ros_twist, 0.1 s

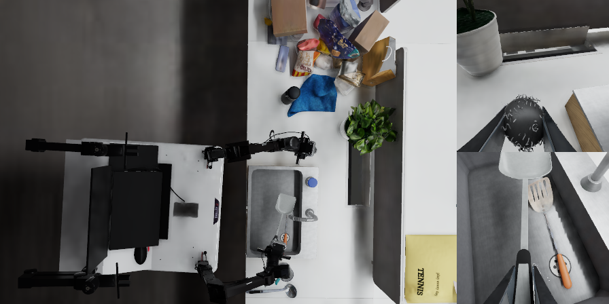R 362 -116 133, 15 68 -72, 98 -22 -1, 20. L 526 359 115, 91 -11 -41, -12 -99 0, 39. Camera 67 349 2000, 2 -1 -100, 100 6 1

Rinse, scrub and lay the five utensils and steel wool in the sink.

right_twist: {linear: {x: -0.012, y: -0.126, z: 0.064}, angular: {x: 0.01, y: 0.02, z: -0.23}}
right_gripper: {position: 0.000}
left_twist: {linear: {x: 0.016, y: -0.119, z: 0.153}, angular: {x: 0.00, y: 0.06, z: -0.14}}
left_gripper: {position: 0.000}
